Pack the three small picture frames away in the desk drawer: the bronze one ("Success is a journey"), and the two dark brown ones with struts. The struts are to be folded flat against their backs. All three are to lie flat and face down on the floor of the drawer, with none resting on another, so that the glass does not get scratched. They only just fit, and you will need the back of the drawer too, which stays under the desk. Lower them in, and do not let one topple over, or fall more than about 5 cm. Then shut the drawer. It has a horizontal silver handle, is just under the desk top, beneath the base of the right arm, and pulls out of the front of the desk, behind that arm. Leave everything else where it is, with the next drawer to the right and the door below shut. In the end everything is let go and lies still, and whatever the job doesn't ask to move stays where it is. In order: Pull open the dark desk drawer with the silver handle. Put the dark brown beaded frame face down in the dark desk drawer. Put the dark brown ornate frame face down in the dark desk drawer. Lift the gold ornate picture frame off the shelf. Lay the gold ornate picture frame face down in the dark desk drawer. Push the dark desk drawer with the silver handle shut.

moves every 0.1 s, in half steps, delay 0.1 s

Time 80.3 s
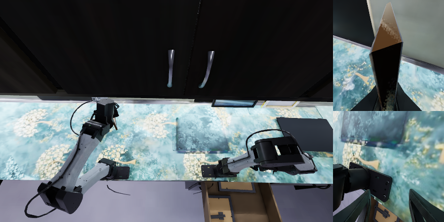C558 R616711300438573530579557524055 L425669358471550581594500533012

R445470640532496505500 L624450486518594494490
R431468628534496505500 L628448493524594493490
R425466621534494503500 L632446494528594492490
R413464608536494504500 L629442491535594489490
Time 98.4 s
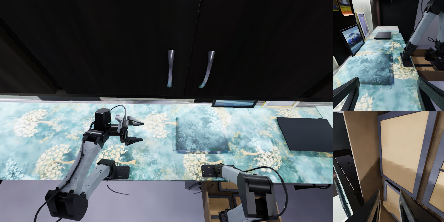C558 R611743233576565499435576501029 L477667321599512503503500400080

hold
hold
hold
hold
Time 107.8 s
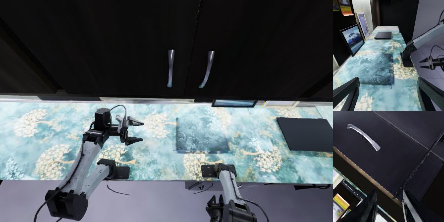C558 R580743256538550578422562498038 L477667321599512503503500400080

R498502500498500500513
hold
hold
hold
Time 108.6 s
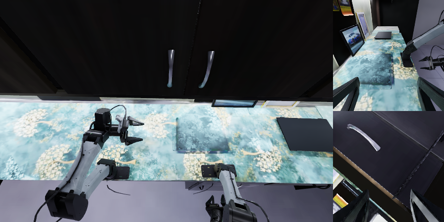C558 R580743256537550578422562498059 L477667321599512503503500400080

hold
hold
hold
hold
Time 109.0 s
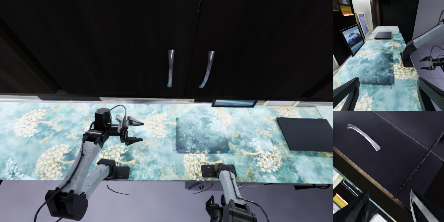C558 R580743256537550578422562498059 L477667321599512503503500400080

hold
hold
hold
hold
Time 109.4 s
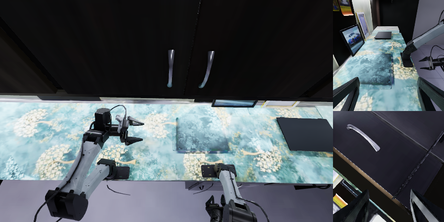C558 R580743256537550578422562497059 L477667321599512503503500400080

done
